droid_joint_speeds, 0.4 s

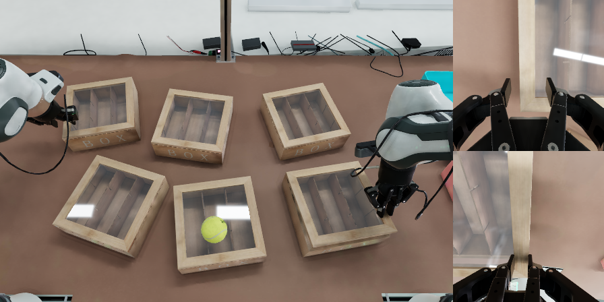R joints 13 -5 4 -152 4 119 5, 260 -428 120, -46 -9 -88, 17 -98 1, 24. L joints 1 14 1 -140 20 171 -29, 566 525 104, 31 7 -95, 19 -98 -1, 54. Camera -4 1 881, 51 0 -86, 0 -100 0

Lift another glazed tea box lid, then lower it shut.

[0.02, -0.10, 0.02, -0.25, 0.01, 0.39, 0.01, 1.00, -0.03, 0.00, 0.02, 0.01, 0.02, -0.01, -0.03, 0.39]
